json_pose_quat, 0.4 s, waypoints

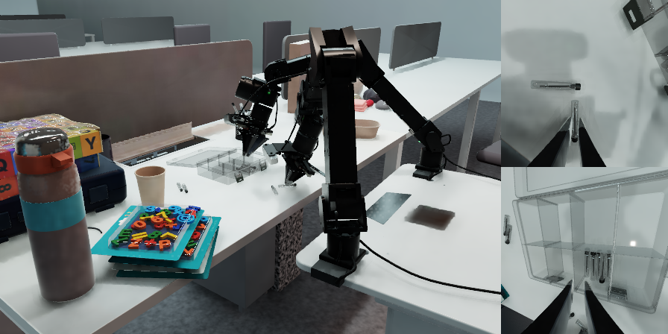R 435 29 63, 15 37 -92, -4 -92 -38, 13. L 275 50 18, 31 11 -94, 77 -61 18, 8. Camera -282 964 465, 56 -75 -36, -80 -60 0
{"right": {"position": [0.435, 0.029, 0.063], "rotation": [0.191, -0.978, 0.035, -0.072], "gripper": 0.013}, "left": {"position": [0.275, 0.050, 0.018], "rotation": [0.019, 0.880, 0.444, 0.167], "gripper": 0.008}}

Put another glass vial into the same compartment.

{"right": {"position": [0.455, -0.031, 0.073], "rotation": [0.145, -0.982, 0.101, -0.068], "gripper": 0.018}, "left": {"position": [0.303, 0.046, 0.058], "rotation": [0.017, 0.881, 0.442, 0.166], "gripper": 0.002}}
